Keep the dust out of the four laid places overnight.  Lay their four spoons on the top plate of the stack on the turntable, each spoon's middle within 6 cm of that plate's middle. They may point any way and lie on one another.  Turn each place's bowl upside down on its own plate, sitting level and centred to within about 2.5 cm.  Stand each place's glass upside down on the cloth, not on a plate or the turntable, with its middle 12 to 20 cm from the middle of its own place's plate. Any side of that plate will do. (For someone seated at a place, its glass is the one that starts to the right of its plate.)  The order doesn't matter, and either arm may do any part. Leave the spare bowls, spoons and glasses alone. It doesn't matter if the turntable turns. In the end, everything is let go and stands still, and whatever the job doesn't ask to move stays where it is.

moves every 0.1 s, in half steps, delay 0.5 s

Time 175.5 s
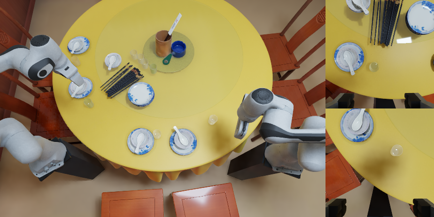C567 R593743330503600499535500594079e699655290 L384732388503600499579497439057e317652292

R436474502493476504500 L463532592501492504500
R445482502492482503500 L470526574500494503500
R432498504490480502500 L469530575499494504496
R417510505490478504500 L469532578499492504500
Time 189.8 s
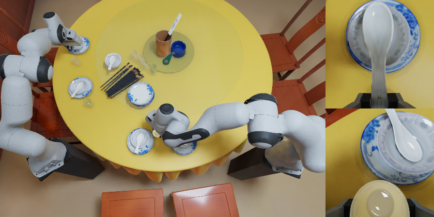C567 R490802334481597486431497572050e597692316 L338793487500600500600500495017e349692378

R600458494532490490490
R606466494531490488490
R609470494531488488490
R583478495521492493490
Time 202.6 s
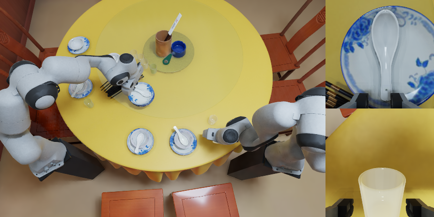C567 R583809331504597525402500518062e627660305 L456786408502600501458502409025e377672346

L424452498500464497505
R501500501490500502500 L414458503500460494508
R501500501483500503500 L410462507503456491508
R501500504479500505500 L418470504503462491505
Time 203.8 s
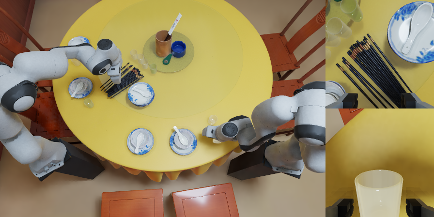C567 R582810331503599513402500519062e627661312 L434767422504599512505512401050e363660338

R509492503480498506500 L419494505504462490505
R510494507479498505500 L415496510505460489507
R511498505479496505500 L411496511505458489507
R510500504480496503500 L420496508504464490505
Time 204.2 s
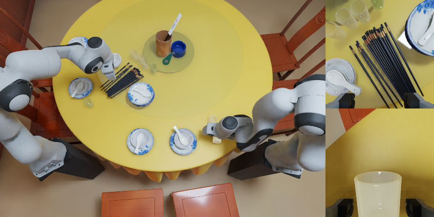C567 R582810331501600503402501519062e629661319 L424766426505599516522514403056e360658337

R510502504477496503500 L415498510507462490505
R510504504473496505500 L414500511507460490505
R507504504475496503500 L424502507507462490500
R506504506472498506500 L420504511505462489500
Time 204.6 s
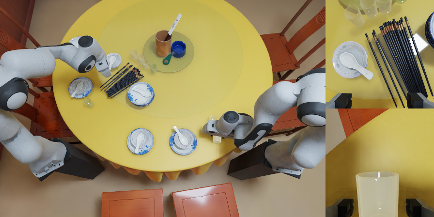C567 R582809331498600492402499520062e633661327 L412766432505598521542516411065e356657337

R501504504469498506500 L417506514505460489500
R497504503470498505500 L425506511505464489500
R496504504466496506500 L422512514505460489500
R493504504462496508500 L421518518507458487500
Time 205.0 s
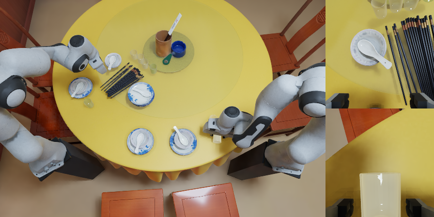C567 R583810331496598483402500519062e638662335 L401767438505597525559518421070e354657337

R493504504463498509500 L430520515505462489500
R493504504461498512500e566556590 L427526521505460489500
R493502502458498512500 L424530524507458487500
R492500500461498512500 L432528521507462487500
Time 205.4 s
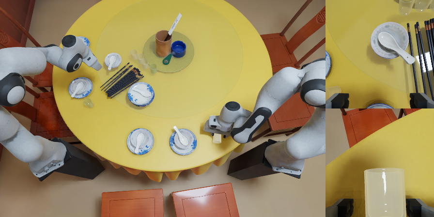C567 R584810332495596471402501520062e644665345 L389768443504595530572518433070e352657339

R490498502466498512500 L430534524507460487500
R489496500472498512500 L427536524507458487500
R489494497479498510500 L435534521507462487500
R490492499485498507500 L432538526507460487500
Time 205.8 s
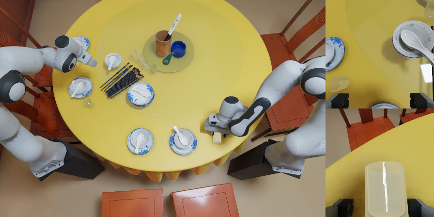C567 R584811333494591459402502519062e649669354 L380769447503594534583517446070e351657340

R493490499489498506500 L431542531508458486500
R494488500492498506500 L438540529508462489500
R496488501494498506500 L438548535510460487500
R499490501494498506500 L441552535510458487500
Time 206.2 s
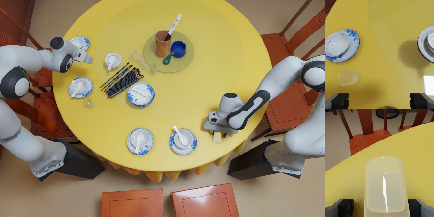C567 R584813333491584446402502519062e656676363 L369773452500592538592515463070e351659344

R500494503 L448552533510462487500
L458554529508466489500
L469550526507468487500
L476546522505472489500
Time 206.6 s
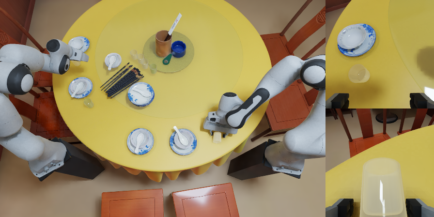C567 R583813332490581443402502519062e658679365 L359778456498591542597511481070e352662349

L482538519505476489500
L485532516506480491500
L489524511504482493500
R500500500501500499477 L492522509504484493500
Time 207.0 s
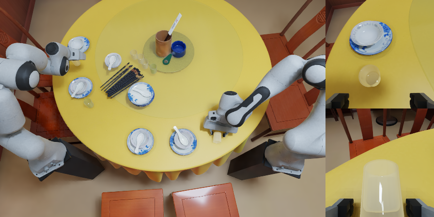C567 R583811333489580441402500518062e659679365 L350785461494588546600507500070e353668357

R500500500501500499477 L492520506504486493500
R500500500501500499491 L492520506504486493500
R500500500501500499494 L492522506504486493500
R500500500501500499494 L493518504501486493500
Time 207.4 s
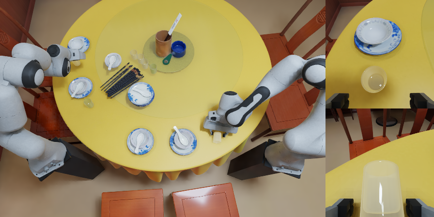C567 R583811333488579440402499518062e659679366 L347790464492587548599505509070e354672361

R500500500501500499494 L494514503501488493500
R500500500501500499504 L497508500500492494500
L497506500501492496500
L497504497501494496500
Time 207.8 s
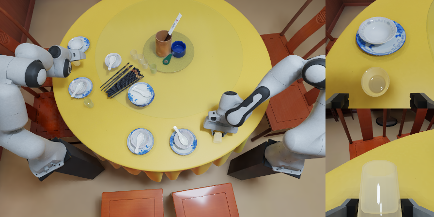C567 R583811333488579440402499518045e659679366 L346793465491587549599503513070e355674364

L497504497501494496500
L497504497501494496500
L497502497
hold
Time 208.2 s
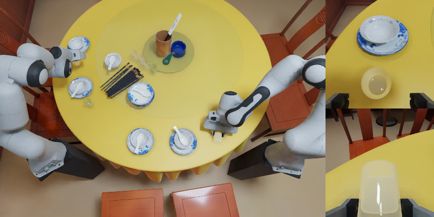C567 R583811333488579440402499518045e659679366 L346794466490587549599502516070e355676365

hold
hold
hold
hold
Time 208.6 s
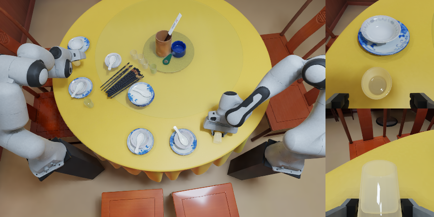C567 R583811332489579440402499518045e659679365 L345795466490586549598501518070e355676365

hold
R501492501 L499508501
R500484500504500501500 L496518504
R490462496513498504500 L495532511
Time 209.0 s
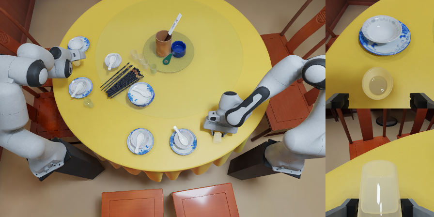C567 R583811332489579440402500518045e659679365 L345795466490586549598500519070e355676365

R480442492520498505500 L490546519
R469426486534498508500 L490550527
R464420485544496509500 L492552534
R481440488537498505500 L495540531
R479448488540496505500 L498534531
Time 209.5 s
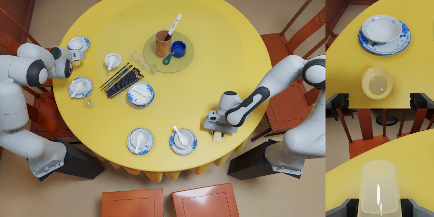C567 R582811333489580441402499518045e659678364 L345796465491586549598500519070e355677366

R469452489543498505500 L500532531
R470462491537498505500 L500524528
R456462485540498505500 L499520524
R449462484543496505500 L499518521
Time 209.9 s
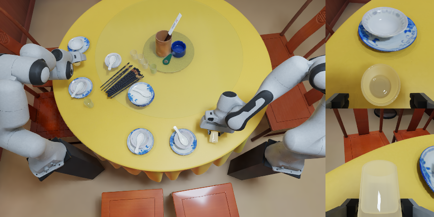C567 R575801331486586452402493516045e657670356 L344802467490587549598499520070e354681370

R459470491534498505500 L499512518
R449470492537496505500 L500508514501504501496
R438470495540496505500 L500504514
R422472494543494505500 L500502511
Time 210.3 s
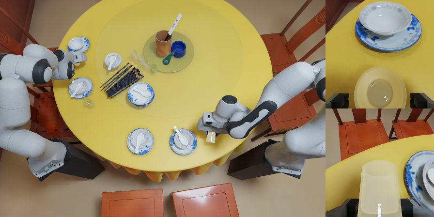C567 R568794329484593467401488512045e652661343 L343806469490587549598500520070e353685373

R412472487544494506500 L500502511
R436482491531496505500 L502502510
R438490490530498504500 L500502508
R435500495533496501500 L500502506
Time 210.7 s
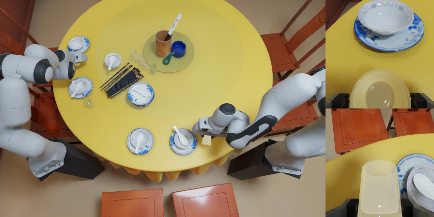C567 R561789325483597483402484508045e645657329 L343808471490587549598499520066e353687374

R446506501527498498500
R435512495530496498500 L500502500499500501477
R425522491532496495500 L500500500497500500477
R429528495530496495500 L501500499497500500489
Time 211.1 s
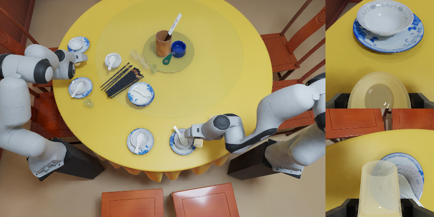C567 R549784322480598503402480501045e639656319 L343808472491586550598499520065e353687375

R419536491532496495500 L500500497497500500492
R414544491535496495500 L500500497497500500492
R422546497531496494500 L500500497497500500492
R418554496534496494500
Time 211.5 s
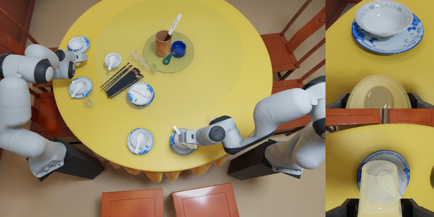C567 R541781320478596516402478497045e636656316 L343809472491586550598500519052e353688375

R414560497538496492500
R426558501534498494500
R422568497535496492500 L500494497496500499490
R418574498541496492500 L499490496493500499490
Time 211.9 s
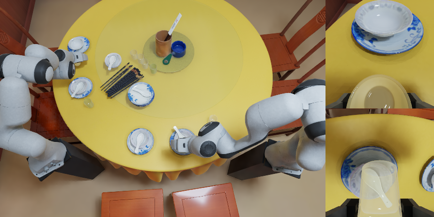C567 R531780317478592533402480491045e629659314 L343809472491586550598500519050e353688375

R434568505532498492500 L499490496493500499490
R432578504535498492500 L500478494486500497490
R435582507537498491500 L500470494483500497490
R446574512532498492500 L500468494484500496490
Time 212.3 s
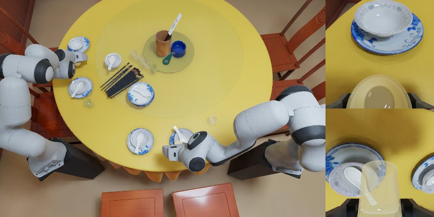C567 R519783313479584550402484486045e618667311 L343809473491586549598500519050e353688375

R452578509530498493500 L497466497489500497490
R459576513528498494500 L497468497493500499490
R462572516528498494500 L497472497494502497490
R469566517523498494500 L499476499
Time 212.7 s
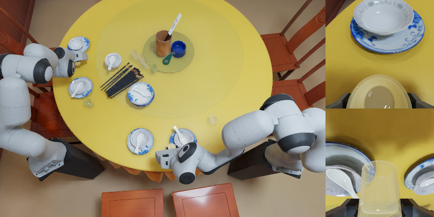C567 R510788310481575563402489482045e608675307 L343808472491589545598500519050e352687374

R475562517520498494500 L499480499
R480558520515498496500 L500482500
R485554521515498496500 L503484500
R488552521514498494500 L503486500
